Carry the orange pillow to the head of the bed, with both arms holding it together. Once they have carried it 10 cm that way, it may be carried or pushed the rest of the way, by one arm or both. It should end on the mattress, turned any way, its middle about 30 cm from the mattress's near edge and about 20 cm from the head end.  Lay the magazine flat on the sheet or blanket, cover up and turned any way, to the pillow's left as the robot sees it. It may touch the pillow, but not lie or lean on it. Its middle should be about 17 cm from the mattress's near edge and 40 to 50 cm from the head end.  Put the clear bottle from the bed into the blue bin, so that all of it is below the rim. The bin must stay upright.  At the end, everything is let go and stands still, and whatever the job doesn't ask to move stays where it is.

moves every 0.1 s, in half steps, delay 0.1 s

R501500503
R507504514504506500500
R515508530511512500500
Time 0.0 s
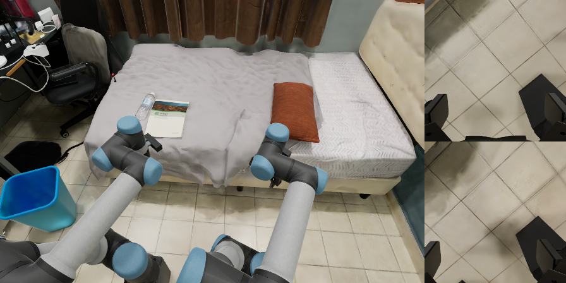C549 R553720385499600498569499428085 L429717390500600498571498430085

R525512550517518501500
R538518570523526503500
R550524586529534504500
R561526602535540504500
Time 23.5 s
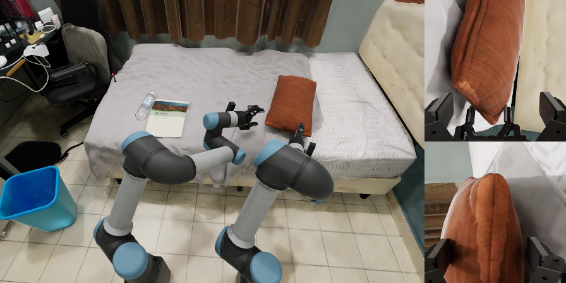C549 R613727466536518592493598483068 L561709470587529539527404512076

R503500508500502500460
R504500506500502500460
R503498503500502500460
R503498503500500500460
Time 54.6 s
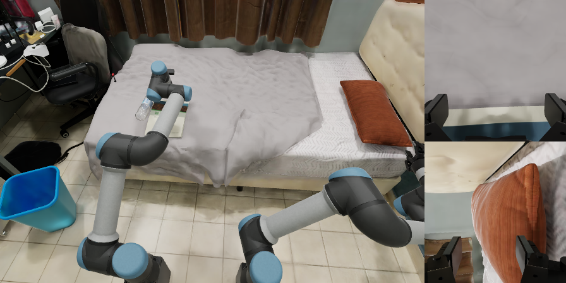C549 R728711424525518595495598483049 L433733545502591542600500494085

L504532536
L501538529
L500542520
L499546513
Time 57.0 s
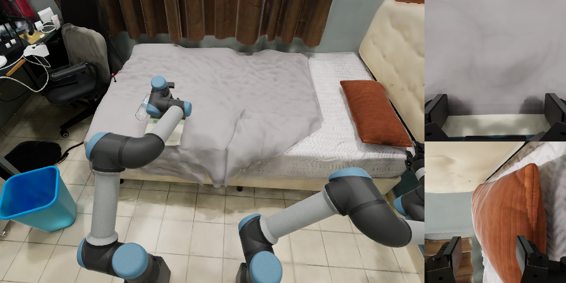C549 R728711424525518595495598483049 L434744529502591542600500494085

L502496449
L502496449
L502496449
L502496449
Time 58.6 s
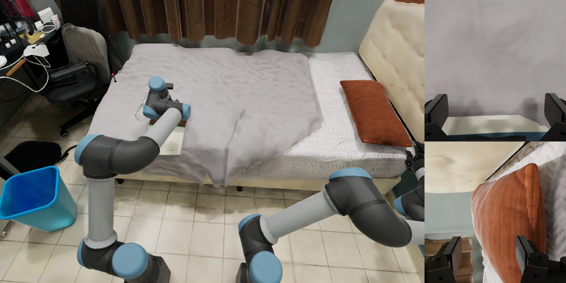C549 R728711424525518595495598483049 L435736516502591541600500495085

L500440500
L498440499
L498444499
L498456499
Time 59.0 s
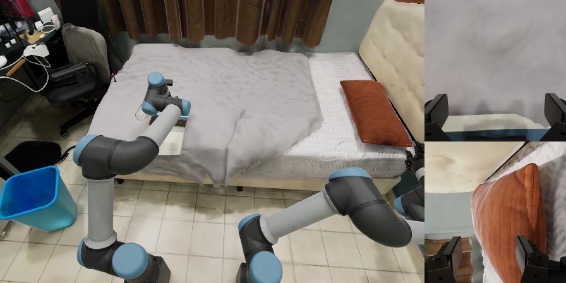C549 R728711424525518595495598483049 L435730516502591541600500495085

L498466499
L500476500
L500482500
L499486502
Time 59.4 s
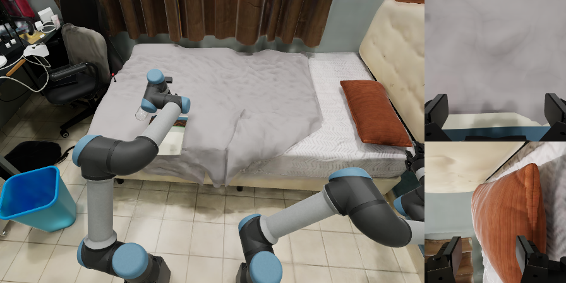C549 R728711424525518595495598483049 L435727516502591541600500495085

L497488501
L497490501
L498492499
L498496499
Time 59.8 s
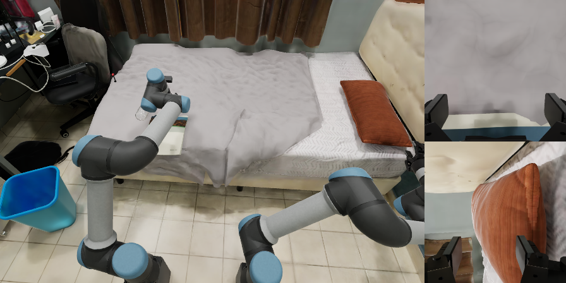C549 R728711424525518595495598483049 L435726516502591542600500495085

hold
hold
hold
L500504500
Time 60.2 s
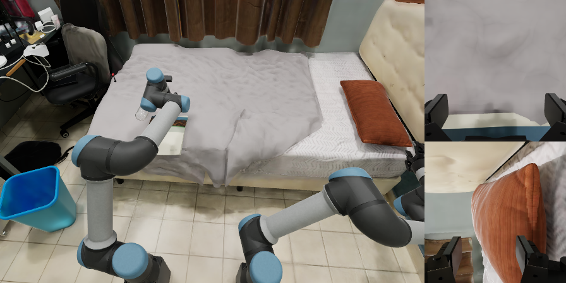C549 R728711424525518595495598483049 L434725516502591542600500495085

L500504500
L500504500
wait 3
L496504500502500501500
L481502498505500498500
L460500496513502495500
L433496489521504492500
L409490479529506488500
L386484467536508487500
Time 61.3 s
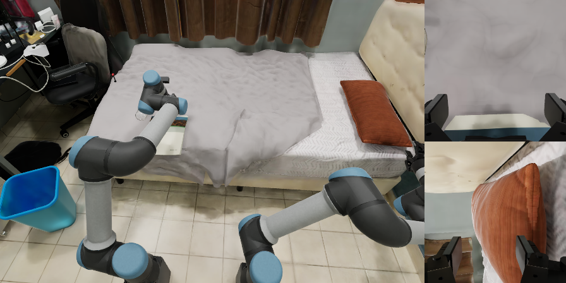C549 R728711424525518595495598483049 L430726516504589546600498495085

L369478451544508488500
L356472435548510490500
L352466418553510494500
L353462401554510497500
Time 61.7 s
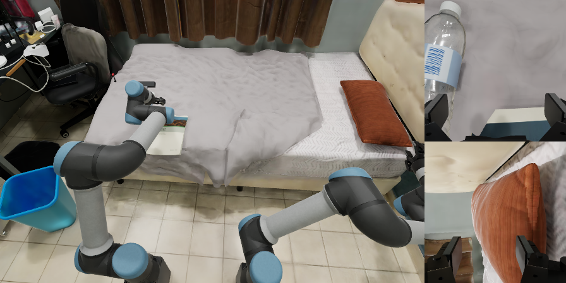C549 R728711424525518595495598483049 L415724511510580560599494491085

L362460389555510499500
L376458382551508502500
L394460386546508504500
L416466397539506506500
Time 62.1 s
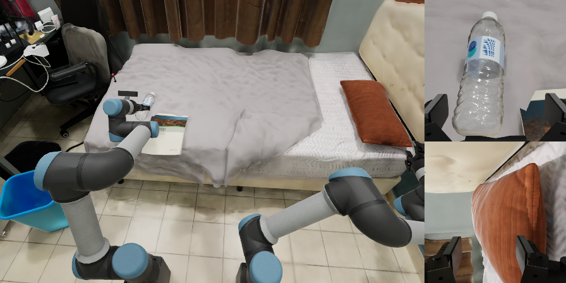C549 R728711424525518595495598483049 L398720499513565575599495486085

L440474420528504505500
L463482445518504503500
L479488467512502503500
L490492483506502501500
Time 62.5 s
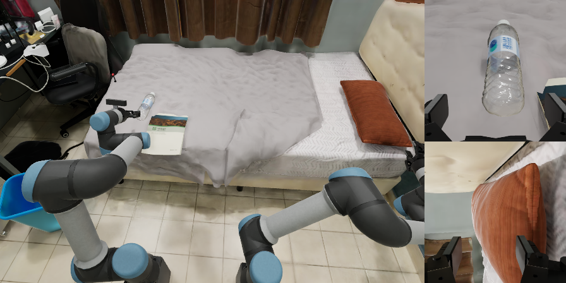C549 R728711424525518595495598483049 L390717489514555583599499484085

L497494492
L500494496
L501496498
L501496498
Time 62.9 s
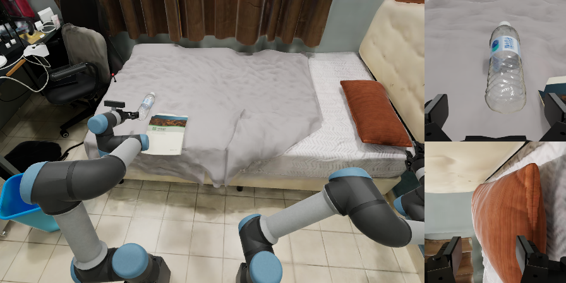C549 R728711424525518595495598483049 L389716487514553584599500484085

hold
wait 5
L503512508
L507522514
L509530519500502500500
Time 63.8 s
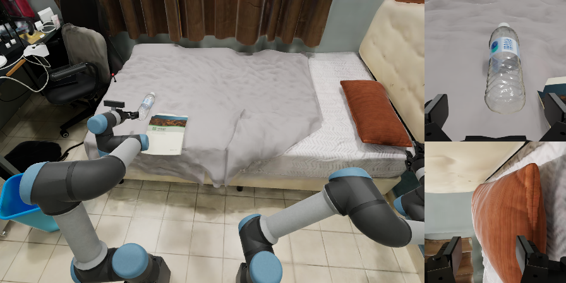C549 R728711424525518595495598483049 L389716487514553584599500483085

L512538523
L513542525500504500500
L514544528
L514544528500506500500
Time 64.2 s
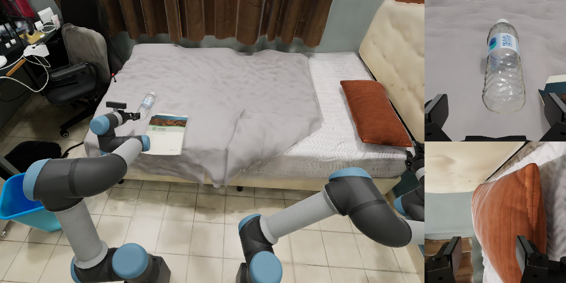C549 R728711424525518595495598483049 L390720489515553584599500483085

L512534523
L511534524
L512532527
L513534530
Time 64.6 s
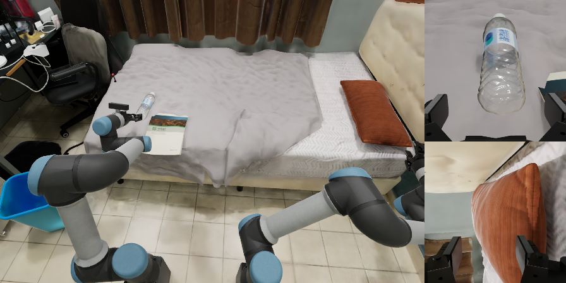C549 R728711424525518595495598483049 L391724492516553583598500481085

L515536532
L514538534500502500500
L513540536
L513540536500504500500
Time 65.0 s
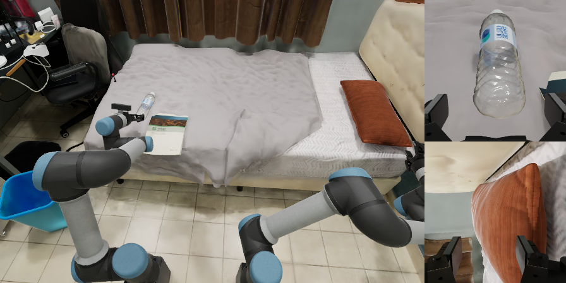C549 R728711424525518595495598483049 L393728495517553583598500480085

L510532528
L511528531
L510526533
L510528537
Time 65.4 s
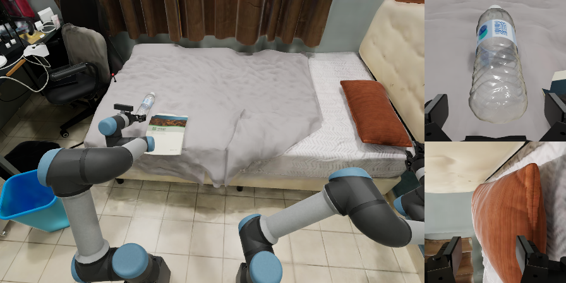C549 R728711424525518595495598483049 L394732498518553583598500479085

L511528541
L512530544
L512530544
L512530544
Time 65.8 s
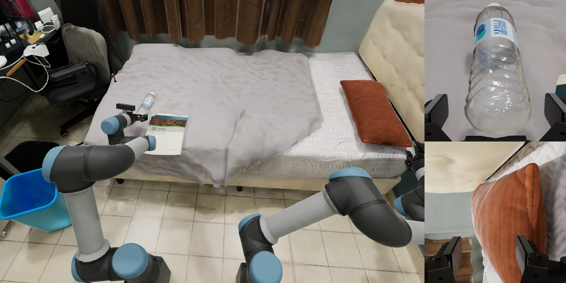C549 R728711424525518595495598483049 L395735503518553583598500479085

L509524536
L506518527500500500460
L504512517500500500460
L504508510500500500460
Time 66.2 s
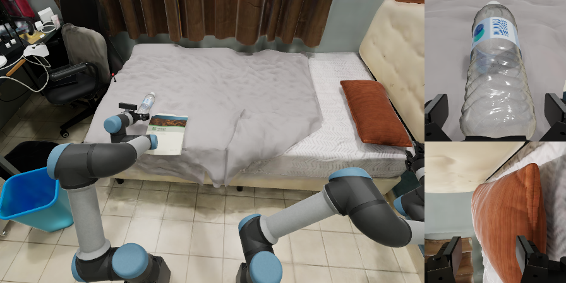C549 R728711424525518595495598483049 L396737507518553583598500479085

L504506506
L502506505500500500460
L503504503500500500460
L501504503500500500460
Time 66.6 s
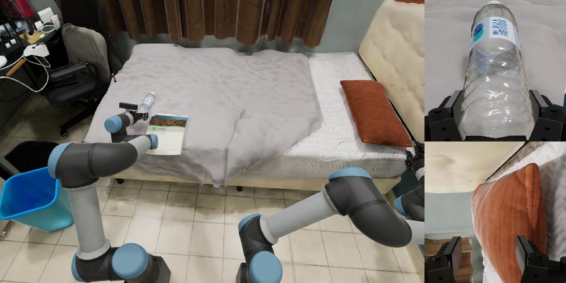C549 R728711424525518595495598483049 L396738508518553583598500478057

L500504500498498499460
L500504500498500499460
hold
hold
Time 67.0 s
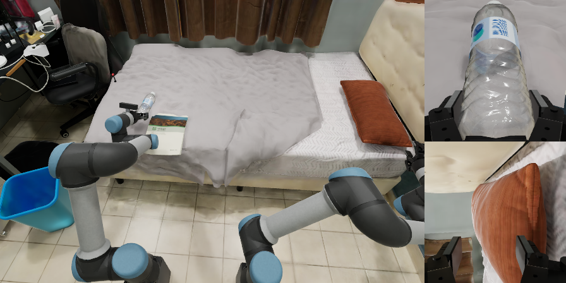C549 R728711424525518595495598483049 L396738508518553583598500479057

hold
hold
L497490497
L495478496
L493466495
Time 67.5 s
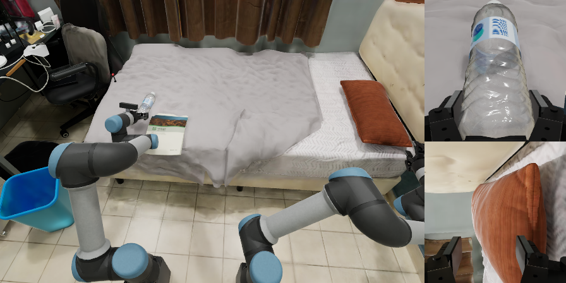C549 R728711424525518595495598483049 L396738508518553583598500479057

L492456492
L490448493
L490442493
L492450494
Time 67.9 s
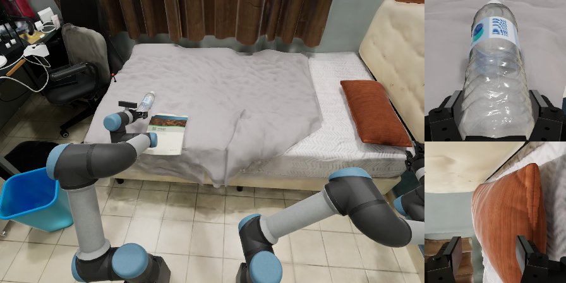C549 R728711424525518595495598483049 L395735508518554582598499479057

L492448494
L492446494
L490442493
L490438493
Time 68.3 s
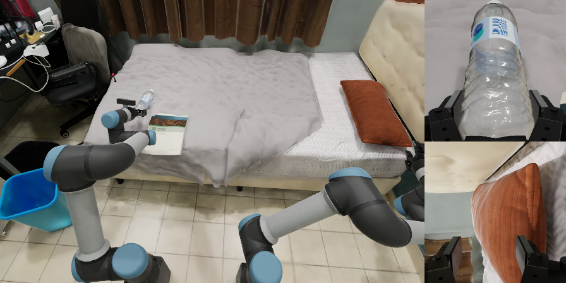C549 R728711424525518595495598483049 L395730507518554582598499479057

L488436493
L488436493
L489444495
L493456497
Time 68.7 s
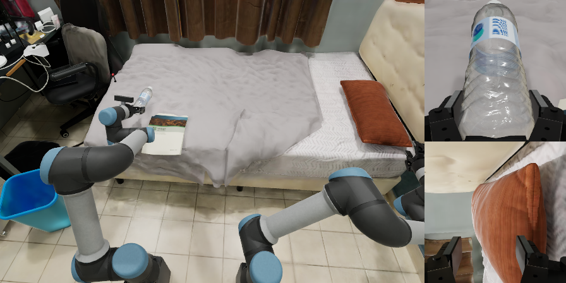C549 R728711424525518595495598483049 L394725506518554582598499479057

L494468498
L496476498
L497480497
L497482497
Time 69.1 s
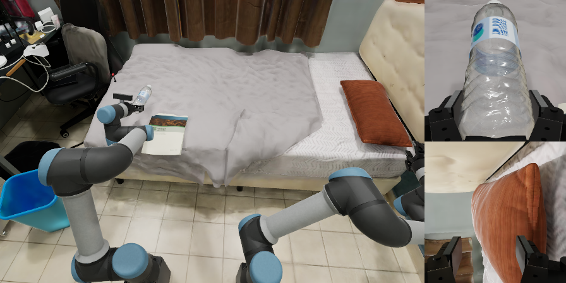C549 R728711424525518595495598483049 L393722506518554582598499479057

L497484497
L496488498
L498494499
hold
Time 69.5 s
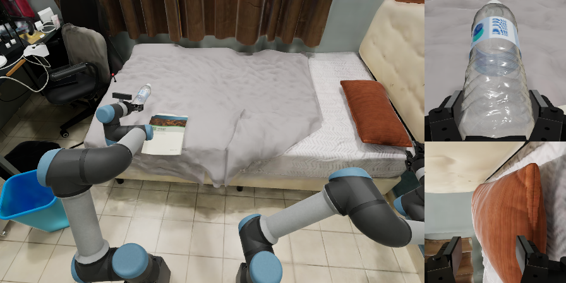C549 R728711424525518595495598483049 L393720506518553583598500478057

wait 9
L488502497499498502490
L454498491496496509490
L399492477492492518490
L332484455486488529490
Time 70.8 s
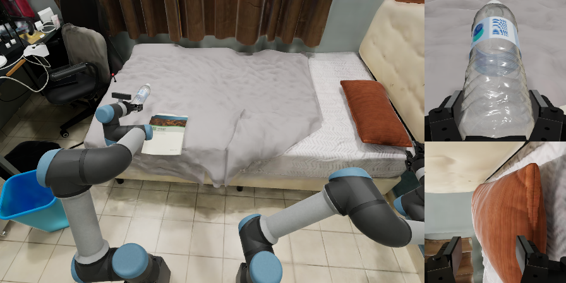C549 R728711424525518595495598483049 L391720506517554582598501479057

L268474428479484539490
L300474433482486532490
L261468403475484537490
L228462363467484542490
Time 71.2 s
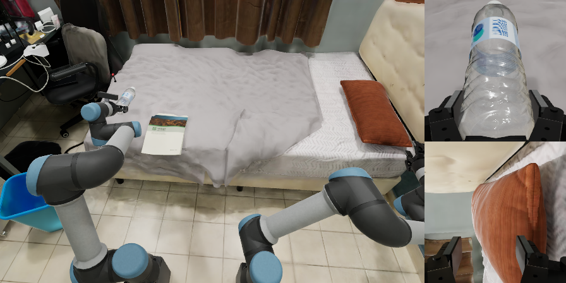C549 R728711424525518595495598483049 L369719500505561579598512484057

L277466381472488536490
L243460337464486539490
L312466370470490529490
L278458321463490532490
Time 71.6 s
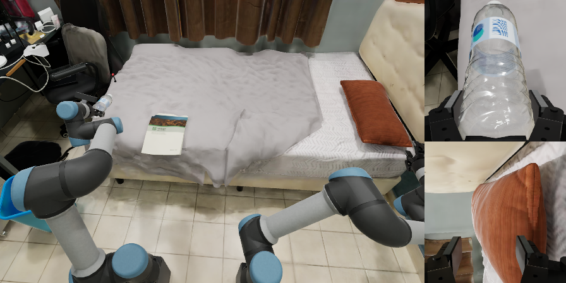C549 R728711424525518595495598483049 L340716485491570571596526487057

L334466358470494524490
L302458301460494527490
L350464341470496520490
L324456284460496522490
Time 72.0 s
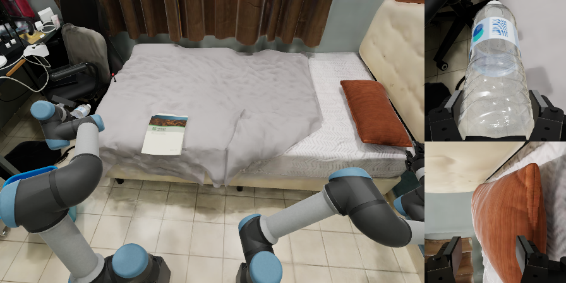C549 R728711424525518595495598483049 L317712466480578559593535486057

L368464329469496517490
L352454276458498517490
L390464323469498513490
L382456276460500513490
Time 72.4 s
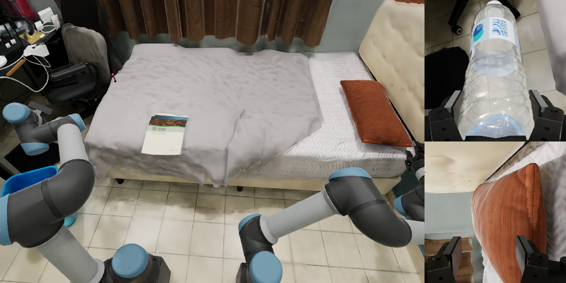C549 R728711424525518595495598483049 L299708444473584547590539482057

L385450243454500511490
L411456286464500509490
L419454270461502505490
L436454277464502504490
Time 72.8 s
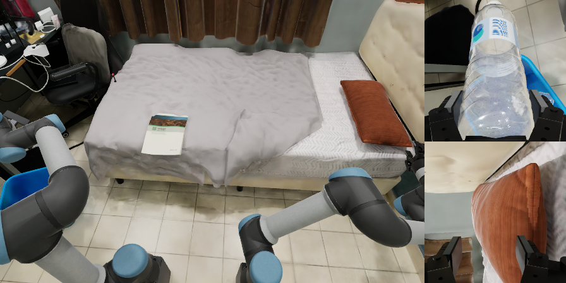C549 R728711424525518595495598483049 L285704417469589532588540475057

L449458293467502501490
L463464330474502500490
L478472382481502498490
L489480428489502500490
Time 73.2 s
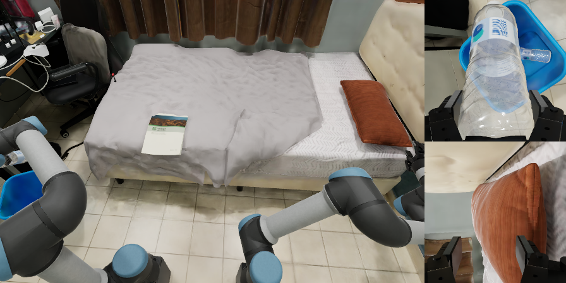C549 R728711424525518595495598483049 L278700394468593520588537469057

L495486461494500499490
L500490480
L500492489
L501494492
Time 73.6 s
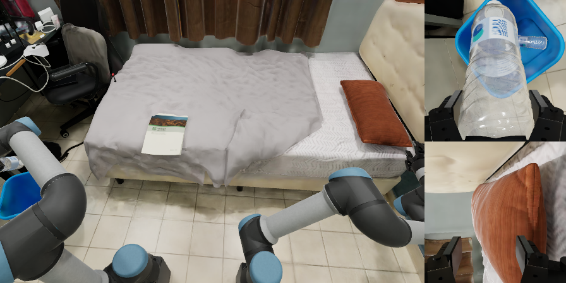C549 R728711424525518595495598483049 L277698388469594517588535468057

L502494494
L502496496
hold
hold
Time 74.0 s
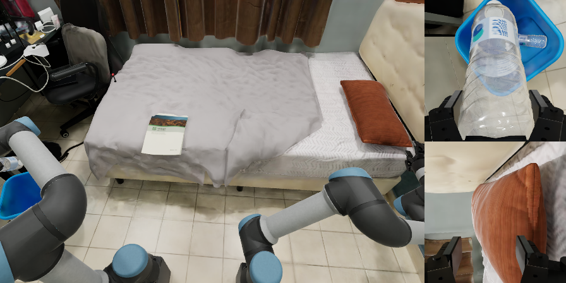C549 R728711424525518595495598483049 L277697387469594516588535468057

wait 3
L492516508
L475552524497502497490
L448610545493504491490
L422682567489506485490
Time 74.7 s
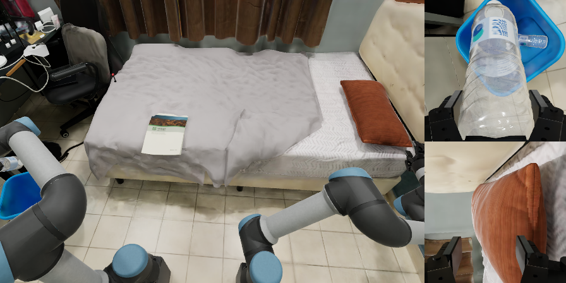C549 R728711424525518595495598483049 L276699388469594516588535468057

L399754583485508479490
L416718569488506482490
L411770571487506479490
L437706551492504483490
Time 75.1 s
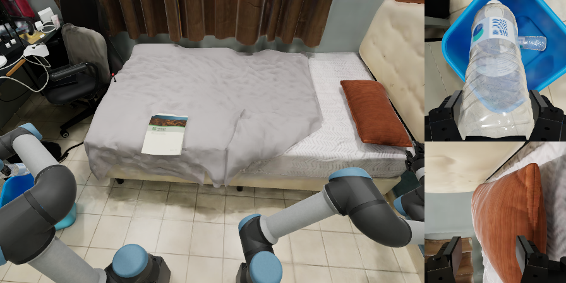C549 R728711424525518595495598483049 L266723396476596512589527464057

L434764552489506480490
L453706539492504483490
L452768536489506480490
L466710525491504485490
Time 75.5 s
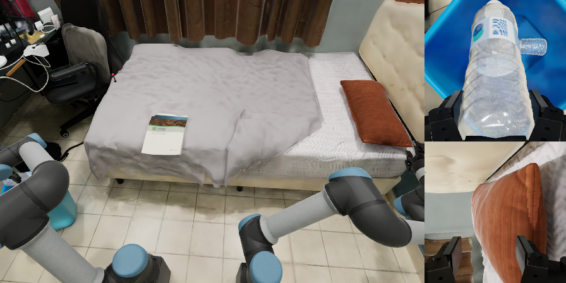C549 R728711424525518595495598483049 L259750402483598508590519461057

L469766522489504480490
L479706513491504485490
L485748509491504481490
L493766501491504481490
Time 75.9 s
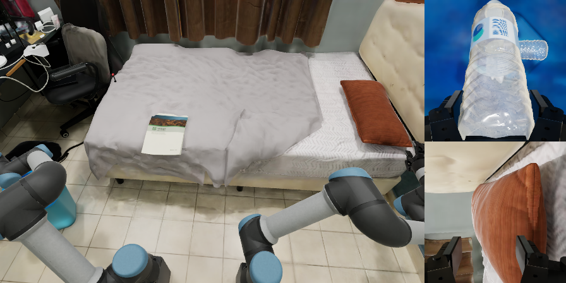C549 R728711424525518595495598483049 L255778405490599504590511459057

L498716499494504484490
L502708494493504486490
L506662492494502489490
L505616493497502492490
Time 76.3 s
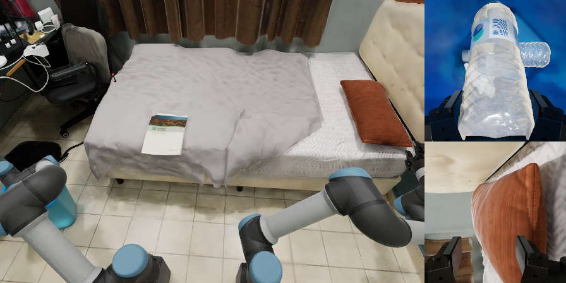C549 R728711424525518595495598483049 L254805405497600501590503457057

L504574495498500495490
L503544497
L503524499
L502514501
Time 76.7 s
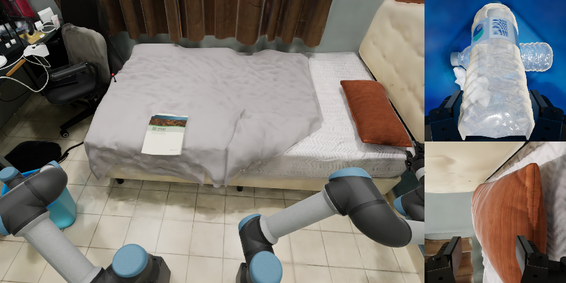C549 R728711424525518595495598483049 L255815404499600500590500457057

L500510500
L500508500
L500506500
hold
